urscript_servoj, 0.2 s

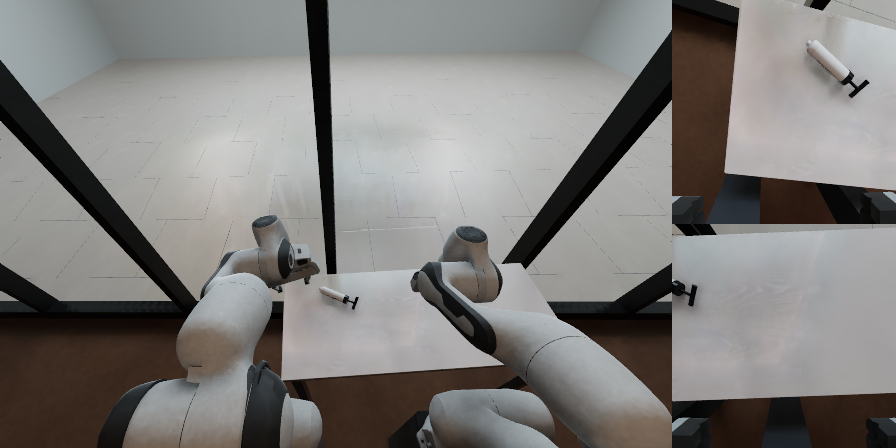R joints -1 -38 1 -159 1 121 45, 329 -250 382, 0 0 -100, -1 -100 0, 78. L joints 0 -20 0 -147 -10 120 37, 389 220 365, -11 -14 -98, 22 -97 12, 78. Camera -88 78 1153, 69 -1 -72, -4 -100 -2
servoj([-0.0145, -0.6700, 0.0185, -2.7762, 0.0097, 2.1046, 0.7909]) # right
rq_move(0) # right
servoj([-0.0085, -0.3565, -0.0053, -2.5645, -0.1734, 2.0915, 0.6498]) # left
rq_move(0) # left

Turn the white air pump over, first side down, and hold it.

servoj([-0.0185, -0.1360, -0.0039, -2.4158, -0.2863, 2.0931, 0.5704]) # left
